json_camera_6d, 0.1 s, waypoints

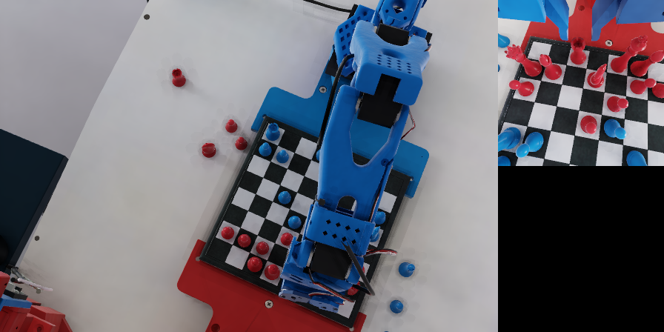R 71 129 654, -2 33 94, -96 -27 8, 15. Camera 725, 0 -26 -97
{"arm": {"position": [0.071, 0.129, 0.654], "rotation": [-0.283, 0.903, -0.323, -0.959, -0.273, 0.076], "gripper": 0.015}}

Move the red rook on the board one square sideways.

{"arm": {"position": [0.072, 0.128, 0.655], "rotation": [-0.283, 0.904, -0.320, -0.959, -0.273, 0.077], "gripper": 0.015}}
